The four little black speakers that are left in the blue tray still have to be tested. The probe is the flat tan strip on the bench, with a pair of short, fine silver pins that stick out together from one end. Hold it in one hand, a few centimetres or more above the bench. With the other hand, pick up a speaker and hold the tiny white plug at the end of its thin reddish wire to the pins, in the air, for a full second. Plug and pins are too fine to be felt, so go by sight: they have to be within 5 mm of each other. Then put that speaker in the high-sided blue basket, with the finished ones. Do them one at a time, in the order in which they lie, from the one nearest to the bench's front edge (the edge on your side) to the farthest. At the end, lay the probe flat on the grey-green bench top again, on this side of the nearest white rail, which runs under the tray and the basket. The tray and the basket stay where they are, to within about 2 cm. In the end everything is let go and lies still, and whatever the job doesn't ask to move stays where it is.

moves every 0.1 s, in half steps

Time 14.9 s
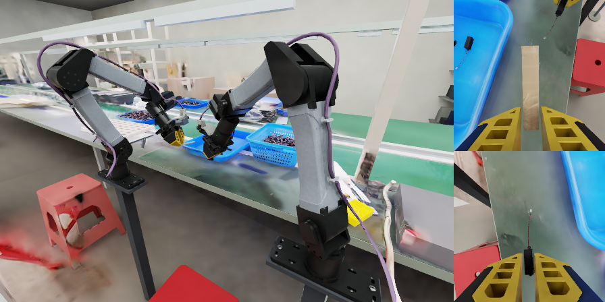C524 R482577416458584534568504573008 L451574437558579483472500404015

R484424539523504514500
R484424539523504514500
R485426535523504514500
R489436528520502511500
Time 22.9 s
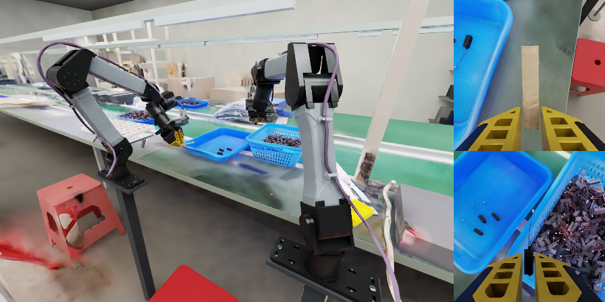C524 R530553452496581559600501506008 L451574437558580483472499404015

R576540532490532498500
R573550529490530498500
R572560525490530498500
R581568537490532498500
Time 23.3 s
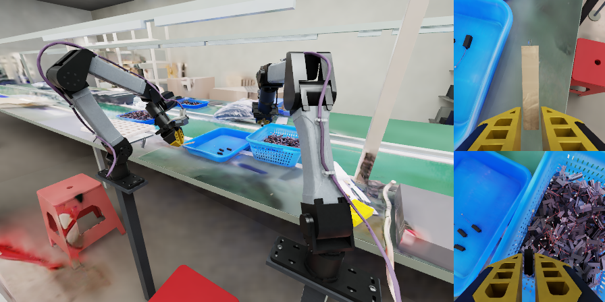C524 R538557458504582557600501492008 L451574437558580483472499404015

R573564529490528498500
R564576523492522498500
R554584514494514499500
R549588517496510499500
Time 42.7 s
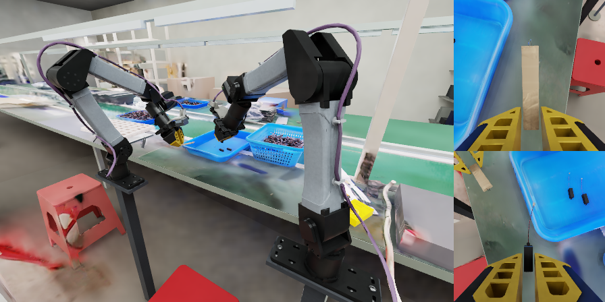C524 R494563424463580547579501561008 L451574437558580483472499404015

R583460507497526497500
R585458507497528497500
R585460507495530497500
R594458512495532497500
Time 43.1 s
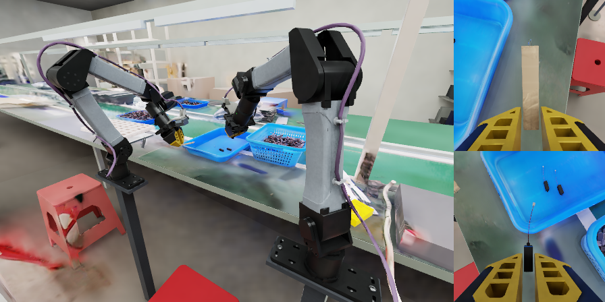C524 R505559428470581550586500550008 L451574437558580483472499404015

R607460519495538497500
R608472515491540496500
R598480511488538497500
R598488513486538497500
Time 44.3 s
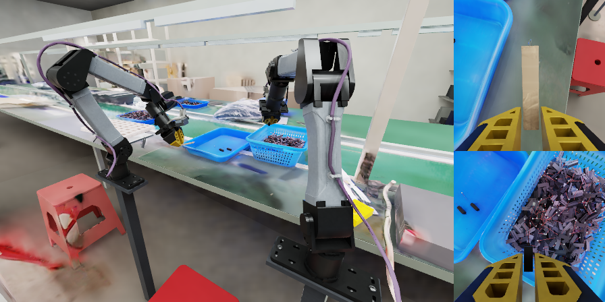C524 R543553446500585553600501500008 L451574437558580483472499404015

R571540506484528500500
R561548505485524500500
R554558506485524500500
R558570517488526499500
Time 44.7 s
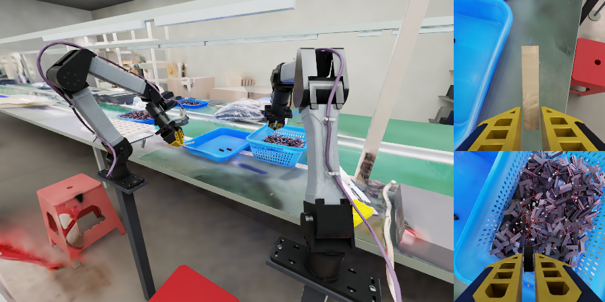C524 R550561450504587549599501489008 L451574437558580483472499404015

R551560511490522499500
R546562514492516498500
R538560520499510498500
R536556522500508498500
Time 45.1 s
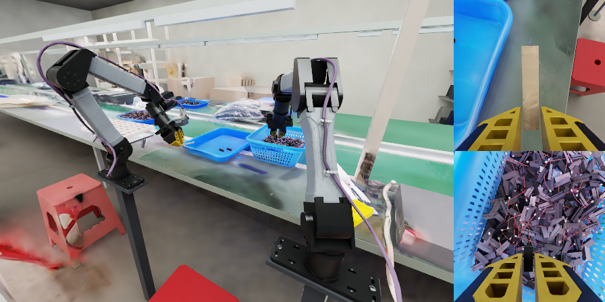C524 R554570453507589545599501483008 L451574437558580483472499404015

R533560517500506498500
R531560510498506500500
R528558503496506499500
R525558498494504499500
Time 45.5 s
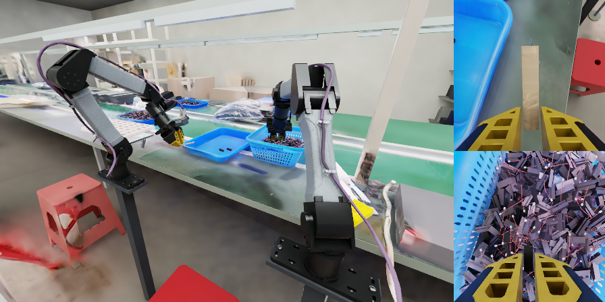C524 R555575458508587548598501482008 L451574437558580483472499404015

R523550489492504498500
R522540485492504498500
R523530483492504498516
R523528483490504499516
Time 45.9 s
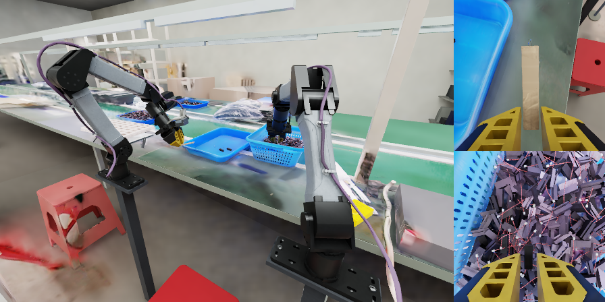C524 R555577459508587548598501482018 L451574437558580483472499404015

R523514481492504498511
R523500483496504499500
R520470485502504499500
R516442486509504498500
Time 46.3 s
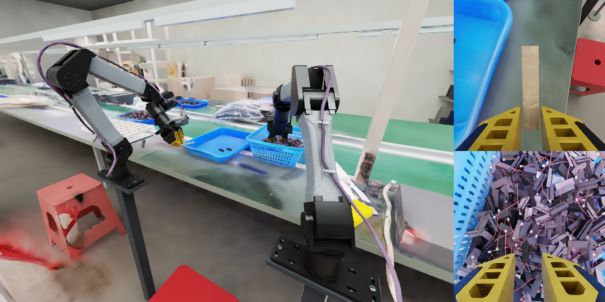C524 R556577459508587548598501482024 L451574437558580483472499404015

R502408478507494496500
R490376473508484494500
R457362473506474491500
R427360477506466491500
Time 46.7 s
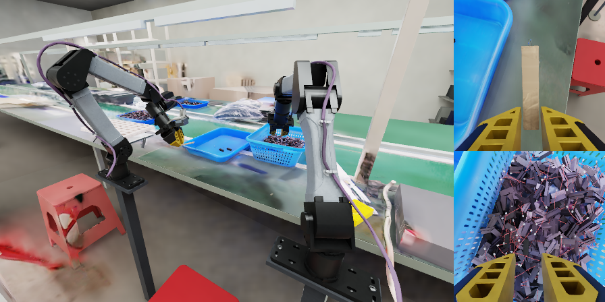C524 R555567458508586551599500486024 L451574437558580483472499404015

R404388480504462491500
R391422481500458492500
R398444480496460491500
R434458483496470493500
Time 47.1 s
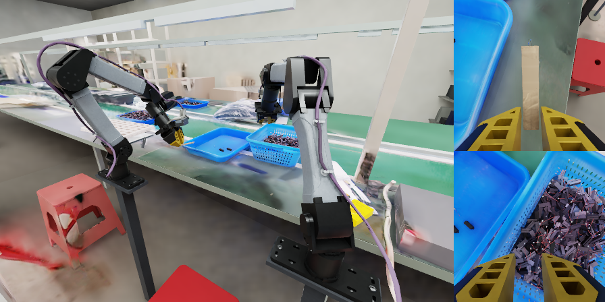C524 R539554459501583556600496504024 L451574437558580483472499404015

R437476490496472493500
R430502492489470493500
R412514496488464491500
R426512491489468493500
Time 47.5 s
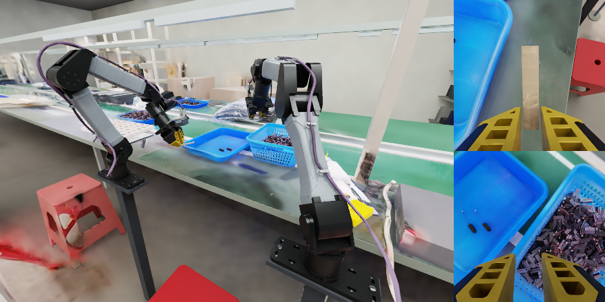C524 R528551462497582558598492516024 L451574437558580483472499404015

R427518487489468493500
R428522490492468492500
R418528498496464493500
R432528491493470494500
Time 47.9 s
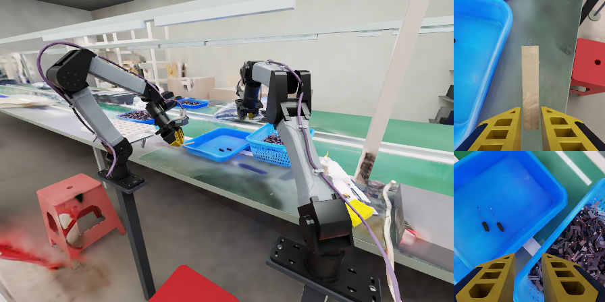C524 R518554463493582556595488529024 L451574437558580483472499404015

R432540491493468494505
R437544496497468495505
R432554501500466494500
R440550501501470496500
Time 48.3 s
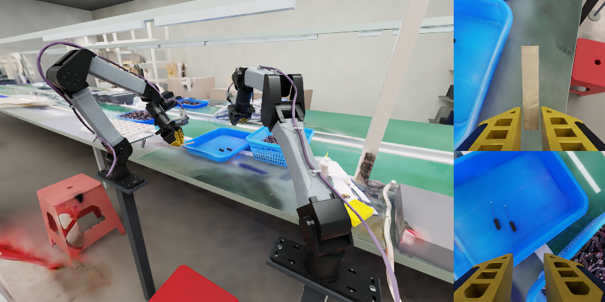C524 R510559463489583555590486540028 L451574437558580483472499404015

R440566501501470496500
R441574504500470498500
R443574506502470499500
R447554507504472499500
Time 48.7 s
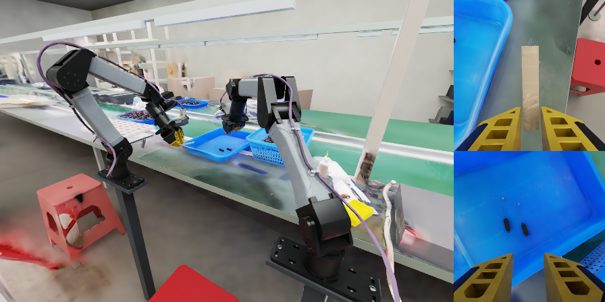C524 R503569463485583553585484550028 L451574437558580483472499404015

R451552504504478501500
R458550502502482500500
R464550497500486500500
R468546498498486500500
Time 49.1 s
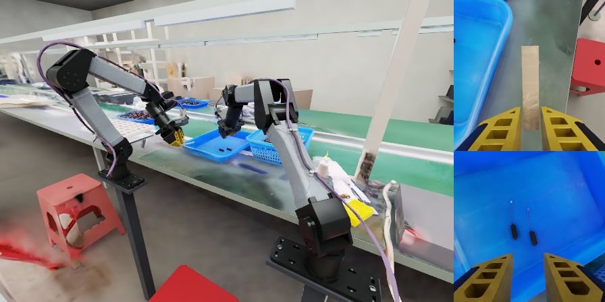C524 R498574465482582554582482554028 L451574437558580483472499404015

R470542495498488501500
R475538494498490501500
R479530493498490501500
R479530493496490501500
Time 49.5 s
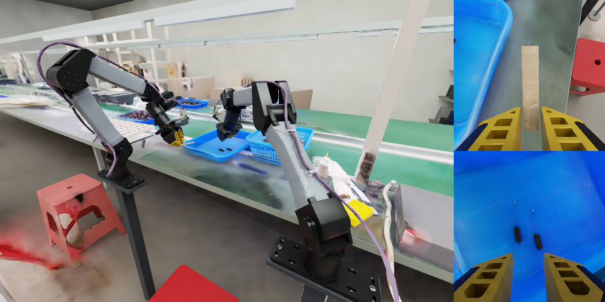C524 R497577465482582555582482555028 L451574437558580483472499404015

R478532490496492501500
R476536490496492501500
R476532490496492501500
R480528489496492501500
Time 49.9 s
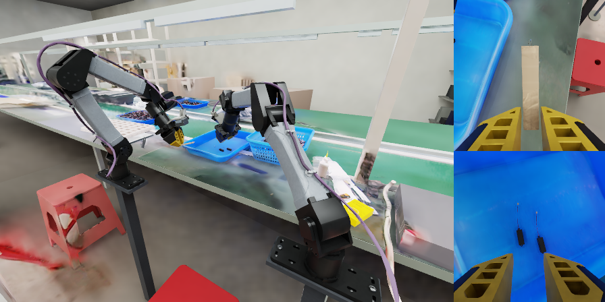C524 R495579465481582555581482556028 L451574437558580483472499404015

R486528490496494501500
R488524489496494501500
R488524489494494500500
R491522487494494500500
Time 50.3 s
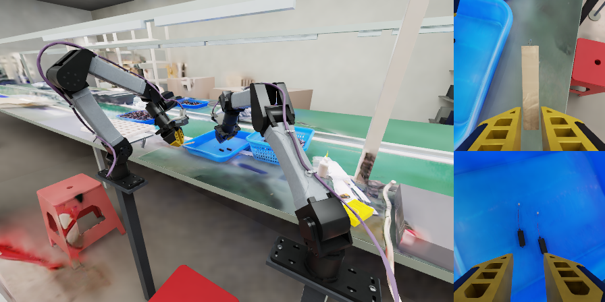C524 R495580465481582555581482556028 L451574437558580483472499404015

R490522489494494500500
R490518489494494500500
R492516490496494499500
R494510492
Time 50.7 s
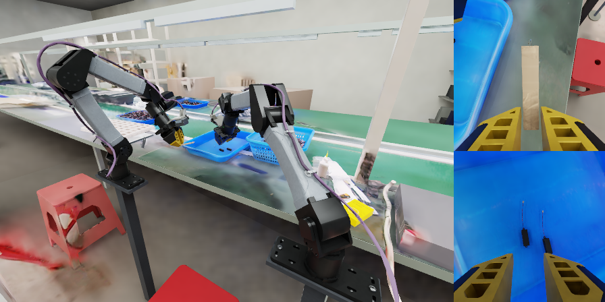C524 R494582464480583553580483558028 L451574437558580483472499404015

R497504495
R498496500
R502494500
R502494500
R502494500
R502496500
R502496500
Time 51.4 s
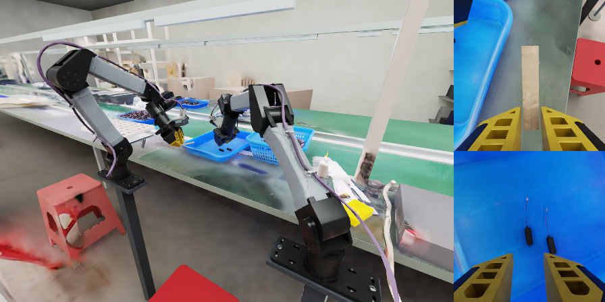C524 R493583464480583552579483559028 L451574437558580483472499404015

R501494502
R501492502
R501492502
R501492502
R500496508
R496500516
R492512525
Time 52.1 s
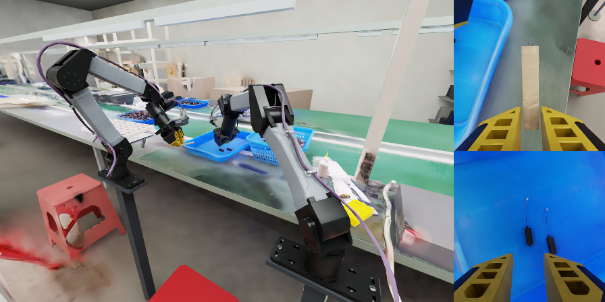C524 R493583465479583552579483559028 L451574437558580483472499404015

R490524531
R494538525
R499536512494500499500
R500532506494500499500
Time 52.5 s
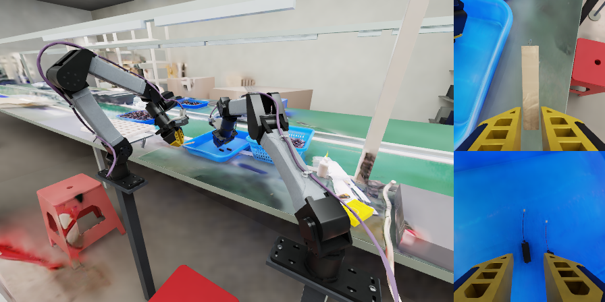C524 R491587469479582554579482558028 L451574437558580483472499404015

R501524502
R500522506
R500524506
R500520506
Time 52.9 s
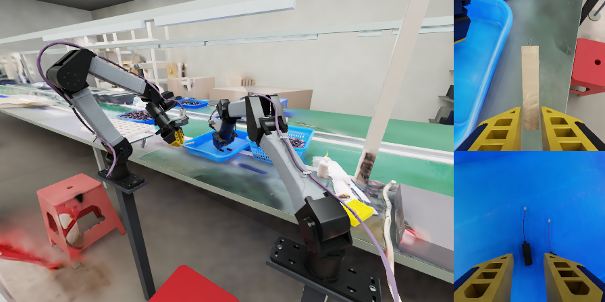C524 R491589469479582553579483559028 L451574437558580483472499404015

R501520504
R500518506
R500518506
R500516506
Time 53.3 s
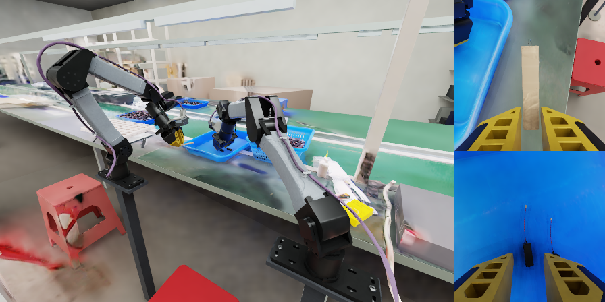C524 R491590469479583552579483559028 L451574437558580483472499404015

R500516506
R501518504
R501518504
R501518504
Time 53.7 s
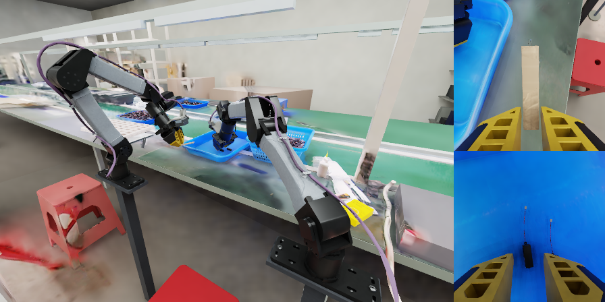C524 R491591469479582553579483559028 L451574437558580483472499404015

R501516502
R501508502
R501496504
R501494504
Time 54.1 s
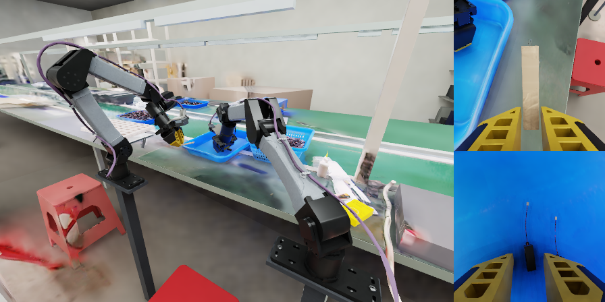C524 R491593469479583552579483559028 L451574437558580483472499404015

R499492504
R500496502
hold
hold
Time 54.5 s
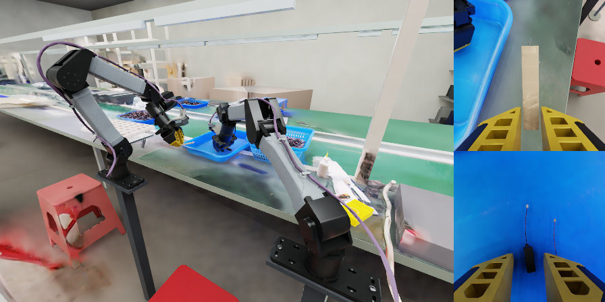C524 R491593470479583552579483559028 L451574437558580483472499404015

hold
R500498500500500500478
R500498500500500500478
R500498500500500500490
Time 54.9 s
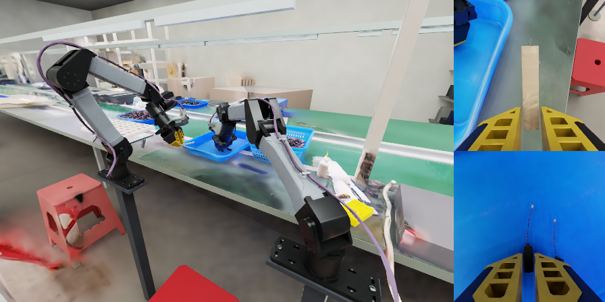C524 R491592470479583552579483559008 L451574437558580483472499404015

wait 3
R500484500502500500500
R500472502504500501500
R499444504510500502500
R498416508514500503500
R498388508517500506500
R498358510523500508500
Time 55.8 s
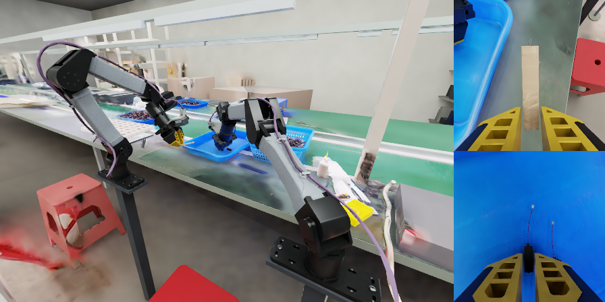C524 R491590470478582553579483559008 L451574437558580483472499404015

R491348496520498509500
R484346483516498508500
R476366455510496509500
R467396428504494509500
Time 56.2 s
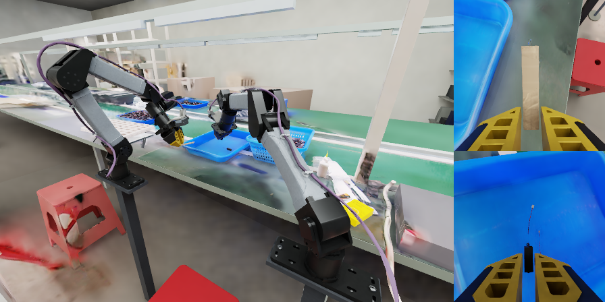C524 R490576469476578558579481558008 L451574437558580483472499404015

R467426428500494508500
R470442424501492513500
R478452424502494515500
R490458433503496513500
